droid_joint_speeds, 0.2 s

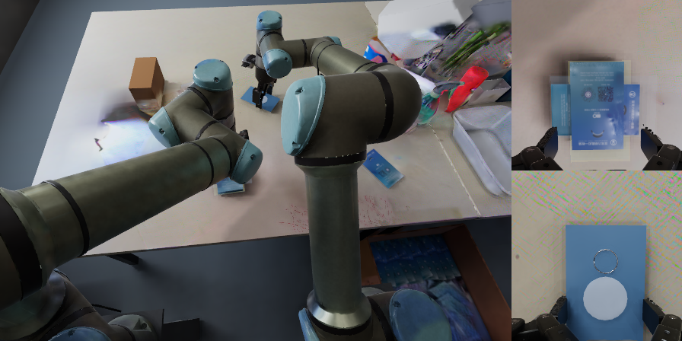R joints 94 -40 64 -114 -90 131, 768 -122 12, -1 0 -100, 81 -59 -1, 79. L joints 46 -76 111 -125 -90 -46, 472 37 93, 0 0 -100, -6 100 0, 87. Camera 54 1 760, 47 -7 -88, -10 -99 2

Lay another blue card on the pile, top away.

[0.00, 0.00, 0.00, 0.00, 0.00, 0.00, 0.10, 0.00, -0.01, 0.01, -0.02, 0.00, 0.00, 0.01]
